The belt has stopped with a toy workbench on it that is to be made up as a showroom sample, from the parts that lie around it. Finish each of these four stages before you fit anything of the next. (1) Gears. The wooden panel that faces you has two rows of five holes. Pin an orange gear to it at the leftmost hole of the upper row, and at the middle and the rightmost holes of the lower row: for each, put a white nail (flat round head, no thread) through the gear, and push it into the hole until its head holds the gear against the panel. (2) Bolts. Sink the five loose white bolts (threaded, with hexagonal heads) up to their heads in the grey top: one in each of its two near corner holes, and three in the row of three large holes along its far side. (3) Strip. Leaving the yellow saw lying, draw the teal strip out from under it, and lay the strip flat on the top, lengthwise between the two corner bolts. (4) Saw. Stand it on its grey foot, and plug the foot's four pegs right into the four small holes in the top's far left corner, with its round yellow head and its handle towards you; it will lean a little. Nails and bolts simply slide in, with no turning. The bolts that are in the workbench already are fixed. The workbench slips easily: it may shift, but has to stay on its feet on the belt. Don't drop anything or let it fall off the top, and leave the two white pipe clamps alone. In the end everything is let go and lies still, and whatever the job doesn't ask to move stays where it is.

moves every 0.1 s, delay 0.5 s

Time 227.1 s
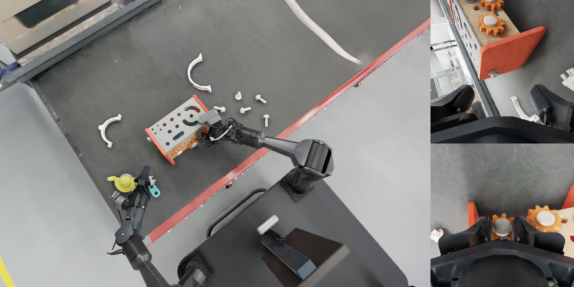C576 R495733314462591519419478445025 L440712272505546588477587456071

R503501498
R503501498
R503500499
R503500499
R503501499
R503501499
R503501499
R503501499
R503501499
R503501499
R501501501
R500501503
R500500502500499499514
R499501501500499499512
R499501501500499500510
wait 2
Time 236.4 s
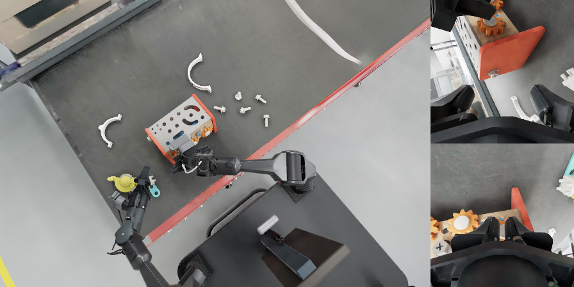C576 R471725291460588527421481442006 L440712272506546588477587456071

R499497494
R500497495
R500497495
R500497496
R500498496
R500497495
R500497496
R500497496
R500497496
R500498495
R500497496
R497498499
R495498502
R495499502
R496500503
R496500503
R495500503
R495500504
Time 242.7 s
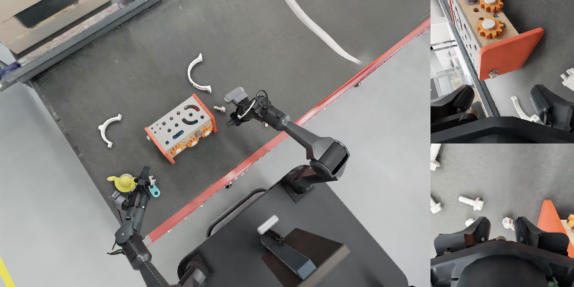C576 R527728337482595524419500441032 L440712273506546588477587456071

R499509522499499502500
R497507518
R497506517500500503500
R496506514
R496505511
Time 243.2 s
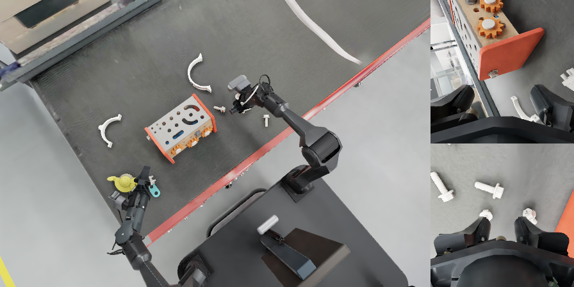C576 R530732352482595525419500441032 L440712273506546588477587456071

R495505509
R495504507499500502500
R495504505
R494504505
R494503506
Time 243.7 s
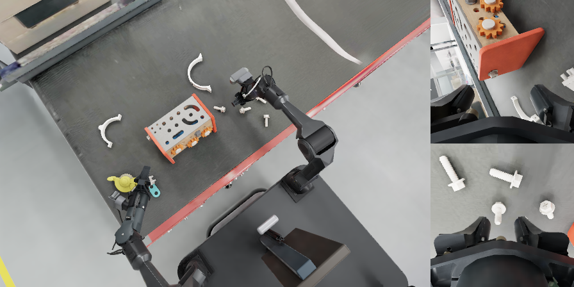C576 R532733360481594527420501440032 L440712272506546588477587456071

R494503503499500503500
R494503500499500503500
R493503497498500503500
R493503496498500502500
R493503495497500502500
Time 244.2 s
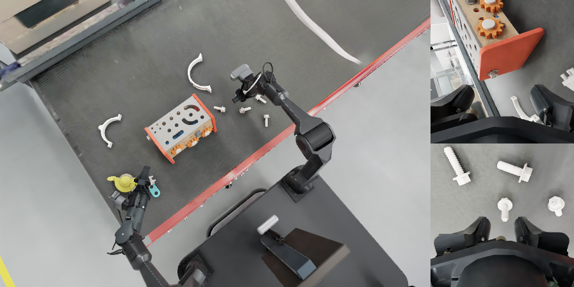C576 R533734365481594528420502440032 L440712272506546588477587456071

R493504495497500502500
R493504495497500502500
R493503495498500502500
R494503495498500502500
R494503496498500502500
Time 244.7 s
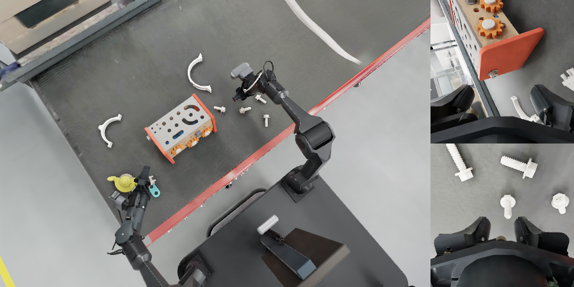C576 R533734366481594529420502440032 L440712272506546588477587456071

R493503495497500502500
R493503495497500502500
R493503495498500502500
R493503495498501502500
R493503495497501502500
R491504494497501503500
R491503494497500503500
R492503494498500502500
R492503494498501502500
R492504495498501502500
R492504495497501502500
R493504495497500502500
R493503495498500502500
R492503494498500502500
R492503494498500502500
R492503494498501503500
R493503495498501502500
R492503494497501502500
R492502494497500502500
R493502494498500502500
R493503494498500502500
R493503494497501502500
R493502495497501502500
R493502495497501502500
R493502495497500502500
R493503494497500502500
R494503494497500502500
R494503494497500502500
R494503494497500502500
R494503494497501502500
R494503494497501502500
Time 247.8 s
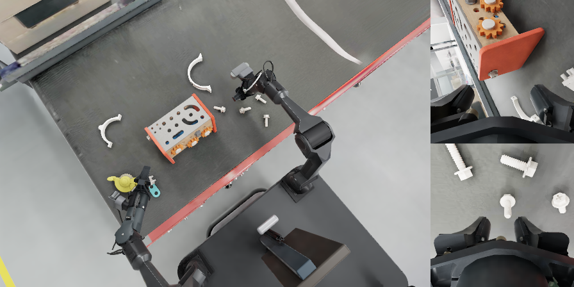C576 R533734366480594529420502440032 L440712272506546588477587456071

R494503494497501502500
R494503494497501502500
R494503494497501502500
R495503495497500502500
R496503496
R498503497
R499502497
R499502498
R499502498
R499502498
R499502498
R499502498
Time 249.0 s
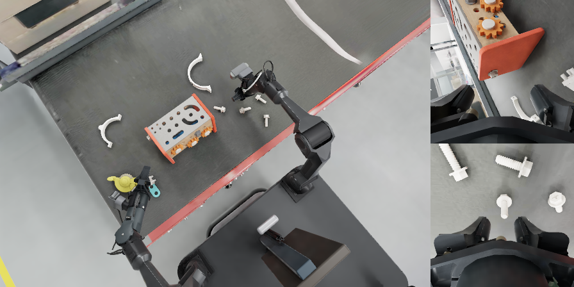C576 R532735366479594528420499440032 L440712273506546588477587456071

R499501498
R499501498
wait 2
R498508502
R496515504
R496515505
R496515506
R496512506
R496510505
R496509505
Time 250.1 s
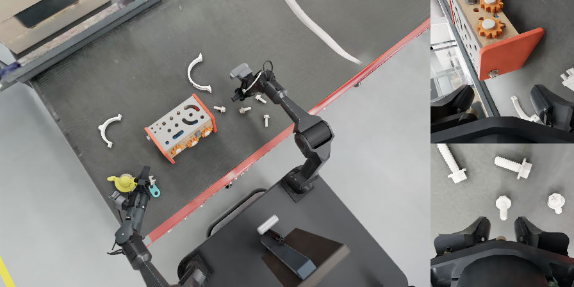C576 R532736365479594526420499440032 L440712273506546588477587456071

R497505503
R497505503
R497505503
R496506504
R497505503
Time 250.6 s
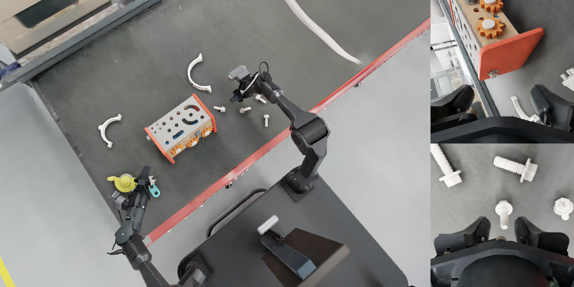C576 R531742367479594526420499440032 L440712273506546588477587456071

R497502502
R498500502
R498499502
R498499501
R498499501
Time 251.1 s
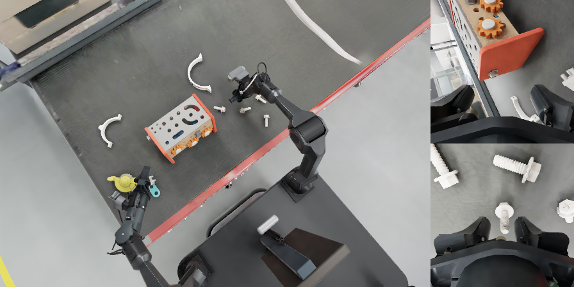C576 R530745368479594526420499441032 L440712273506546588477587456071

R498498502
R498498502
R498498501
R498498501
R498498501
R498498502
R498498502
R498498502
R498498501
R498497502
R499498501
R499498501
R499498501
R499497501
R499497501502500500500
R499497501
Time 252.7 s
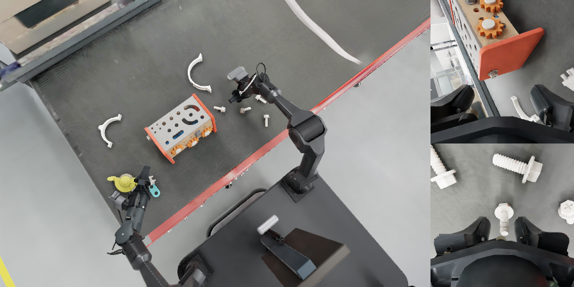C576 R530746368479594526420499440032 L440712273506546588477587456071

R499497501
R499497501
R500497502
R500497501
R500497501
R500497502
R500497502
R500497501
R500497501
R500497501
R500497502
R500497502
R500497501501500500468
R500497501501500500468
R500498501501500501482
R500497501501501501490
R500497501501501500490
R501497501501501500490
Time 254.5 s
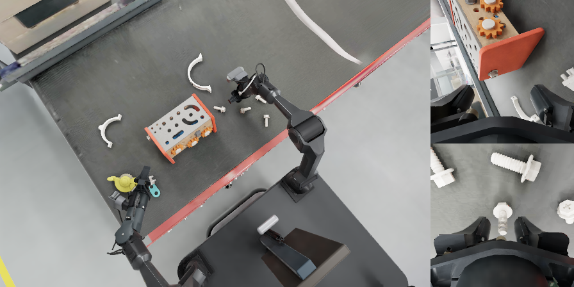C576 R529746368479594526420499440025 L440712273506546588477587456071

R502485497
R504473493501501502490
R494466488500505507490
R483465485498509512490
R473467484496512516490
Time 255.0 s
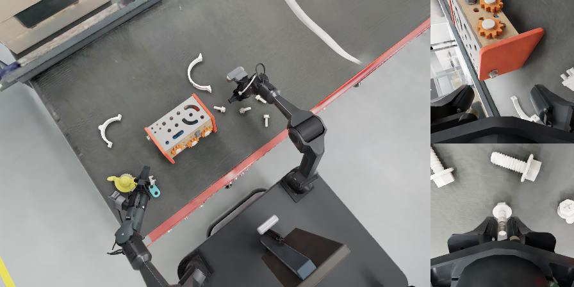C576 R529746368479594527420499440011 L440712273506546588477587456071

R468467483495513519490
R475473488497510514490
R476470489497510515490
R475466489497511516490
R478469491497509515490
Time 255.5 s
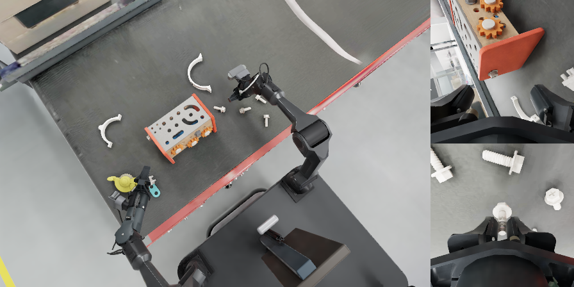C576 R527737365474593528417494445011 L440712273506546588477587456071

R477465490497510516490
R475462489496510517490
R478465490496509515490
R477462488496509517490
R478460486495509518490
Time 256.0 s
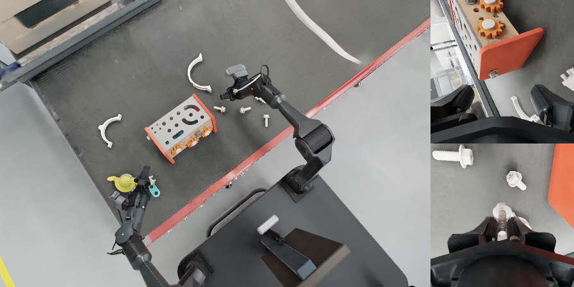C576 R517728360462588528412475459011 L440712272506546588477587456071

R480463487495508516490
R479460487494508517490
R478458485494508518490
R480462485494507517490
R480460483493506517490
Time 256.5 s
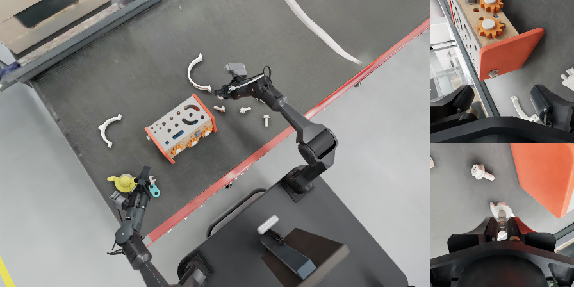C576 R509717355450582528414457473011 L440712272506546588477587456071

R479458482492507519490
R482462484493506517490
R482461481491506518490
R480459480490506519490
R483464484492505517490
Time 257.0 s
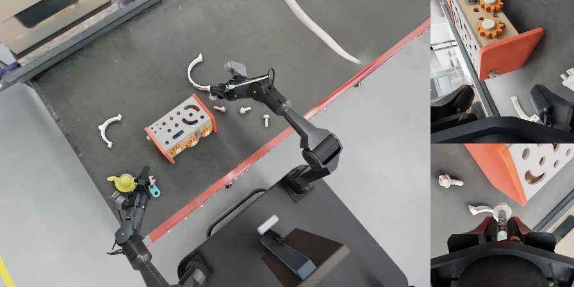C576 R502705349439574528421440487011 L440712272506546588477587456071

R482463482490505518490
R480462480488506519490
R478463476484507521490
R477464474482507521490
R479472478483506519490 L504488509500501496496
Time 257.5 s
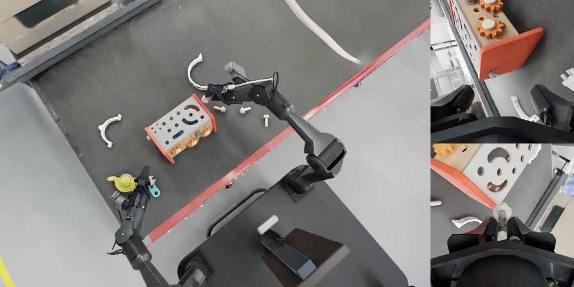C576 R496694341429566524432426502011 L440712272506546588477587456071

R482481481483506516490 L508476518501502493500
R484487485485505514490 L509469523502502491500
R485492487484505512490 L514467526502503490493
R485495488485505511490 L515469526501503489493
R486497490485506510490 L515471525501503489500
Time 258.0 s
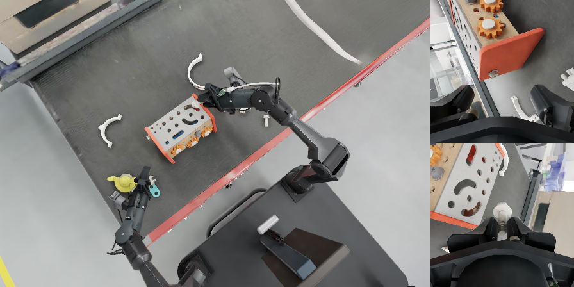C576 R489684331418555518449417522011 L440712273506546588477587456071

R489496494489505509490 L510479517500501492500
R491497496491504507490 L509482515500501494493
R493499498493504506490 L509484514500500495493
R493500498493504505490 L509484514500500495500
R493500498494503505490 L507485512500500495500
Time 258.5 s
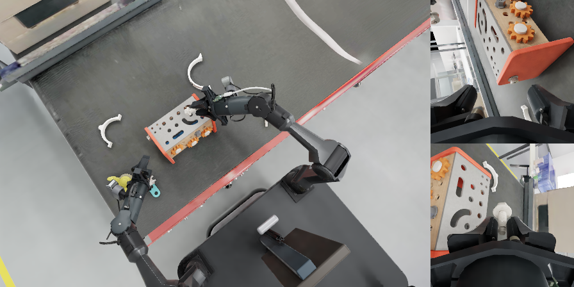C576 R484684324413548513461418542011 L443701282514543589488590458064

R494498499495503505490 L505486510500499496500
R494498499496503505490 L504488509
R495498500496502504490 L504488509501499498500
R495498500496502504490 L503488508
R495498500496502504490 L502487508501499499500
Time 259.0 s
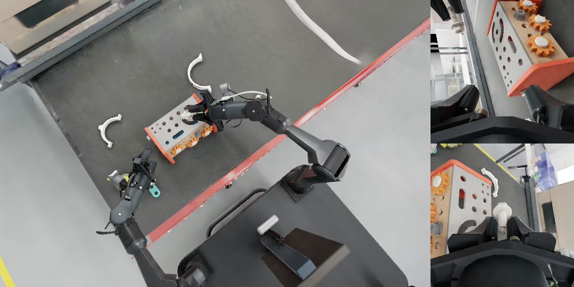C576 R481687322412546512466422552011 L448696288520543588497590457058

R495498500497502503490 L501488507
R496497500498501503490 L500489505
R496496501498501503490 L499491503
R497496502498501503490 L498491502
R497496502499501503490 L498491502502498501500
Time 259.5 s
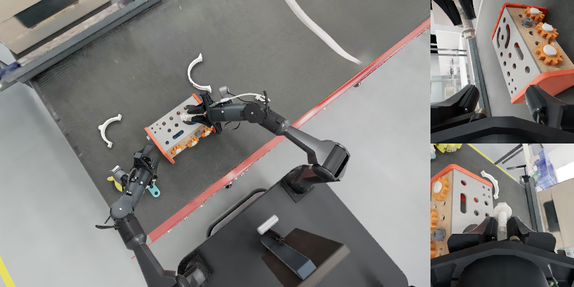C576 R480689321411545512469424557011 L450694291523543587501589455058

R497496502 L498491502502498501500
R497495502 L498491503502498501500
R497495502 L497491503502498501500
R497495502 L497491502502498502500
R497495502 L498491502502498502500
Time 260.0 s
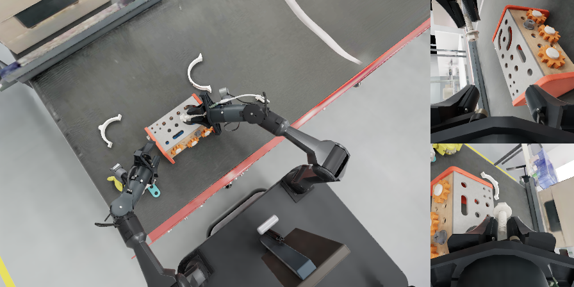C576 R480689320411544512470425558011 L451693292525544587502589455058

R497495502 L498491502502498502500
R497495502 L498491502503498502500
R498496502 L498491502503498502500
R498497501 L497491502503498502500
R498498501 L497491502503498502500
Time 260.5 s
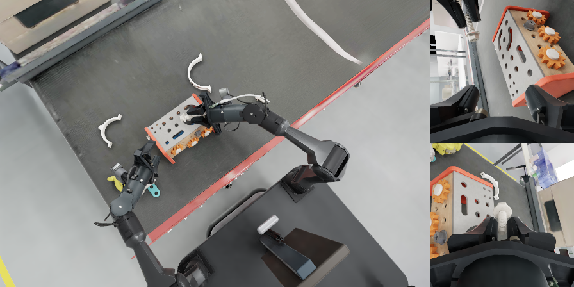C576 R480689321411544512470425558011 L451693292525544586503589454058

R499499500 L498491502503498502500
L498491502503498502500
L498491502503498501500
L498491502502497501500
L498491502502497501500
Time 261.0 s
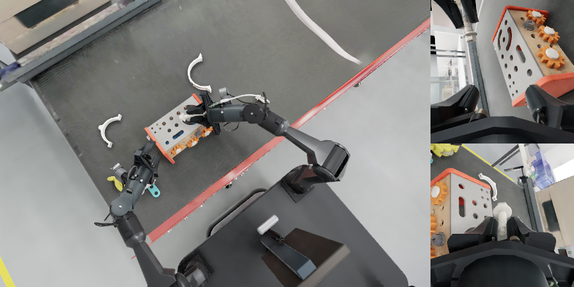C576 R480689321410543512472424559011 L451694292525544586502589454058

L497491502502497501500
L497491502503498502500
R499509500 L506486513501498497493
R498518500499501500490 L515481523499499492493
R499523500 L519478527498499489500
R499518499 L523482528496499488500
R500511499 L523485527496498488500
R500506498 L522487526496498489500
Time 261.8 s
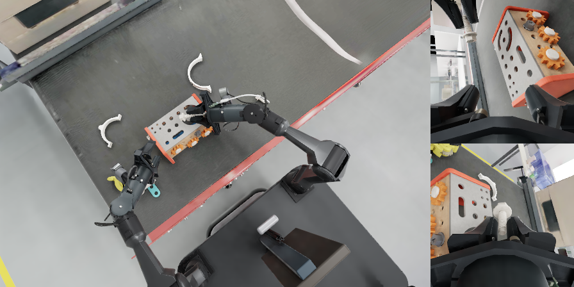C576 R479688321410542512472424559011 L451693292525544586503589454057

R500505497 L513487517499497494500
R500505497 L510488514500497496500
R500505497 L508489513500496497500
R500505497 L509489513500496496500
R500505497 L508488512501496497500
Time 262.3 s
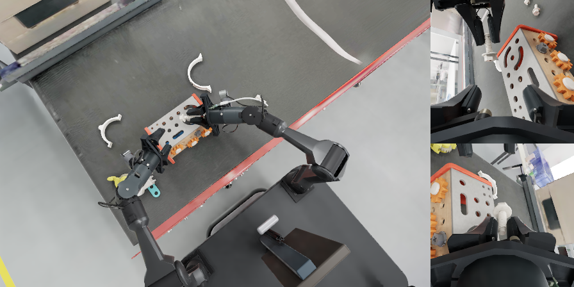C576 R479693321410541514474424559011 L461691303535546582516583447053

R500505497 L506487510502496498500
R500505497 L504485509502496499500
R501504497 L503485509503496499500
R501503497 L502485509503496499500
R501503498 L503485509503497499500
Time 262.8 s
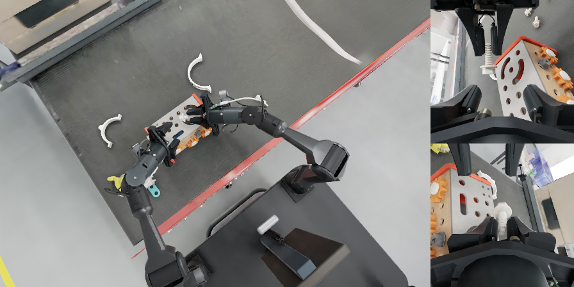C576 R479693321410541514474424559011 L467693308539548578524577441053

R500502498 L501484507503497500500
R500502498 L500483505504496501500
R500502498 L498482503505496502500
R501501498 L497481503506496502500
R501501498 L496481503506496502500
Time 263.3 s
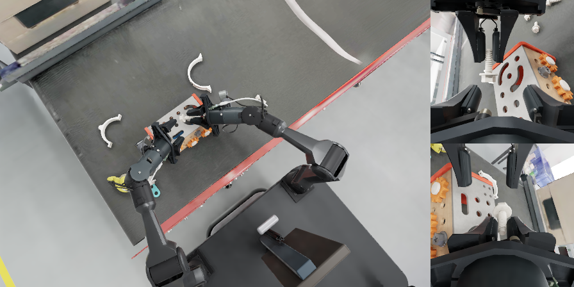C576 R479693321410542514474424560011 L470694311541549577528573438053

R500501498 L496481503506496502500
R500501498 L496481503506496502500
R500501498 L496481503506496502500
R501501498 L496481503506496502500
R501501498 L496481503506496502500
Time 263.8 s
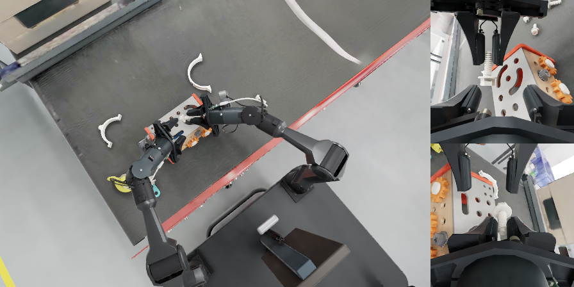C576 R479694321410542514474424560011 L471695311542550576528572437053

R500501498 L496482502505496502500
R500501498 L497485502504497502500
R501501498 L499489501503498501500
R501501498 L499493500
R500501498 L498494500
R500501498 L498495500
R500501498 L498495500
R501501498 L498495500
R501501498 L498495500
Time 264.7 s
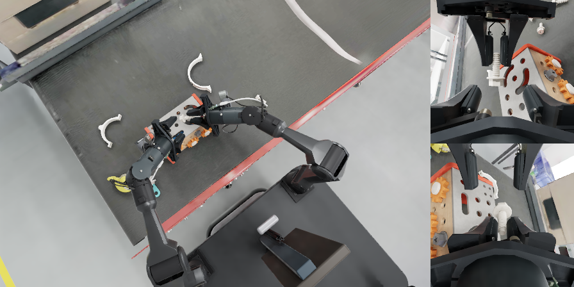C576 R479694321410542514474424560011 L470692312540548578529574440053

R500501498 L498495500
L498495500
L499496500
L499498500
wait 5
L503504507
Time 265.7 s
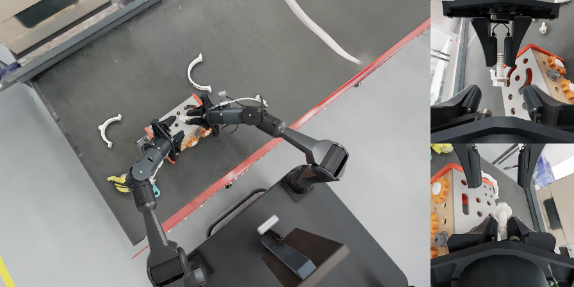C576 R479694321410542513474424560011 L470690312539547579529575441053

L506507513501501500500
L506507515
L505509515
L504507514
L504506513
L503504511
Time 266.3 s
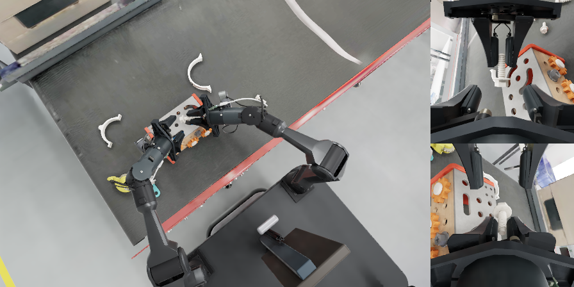C576 R479694321410542513473425560011 L470690313538547580529576442053

L503504510
L503504509
L503504510
L502504508
L501502505
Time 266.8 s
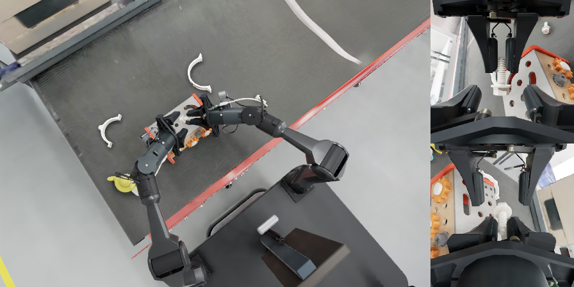C576 R479694321410542513473425560011 L473693317539547579528576442053

L499501503
L499500502
L499500502
L499501502
L499501502
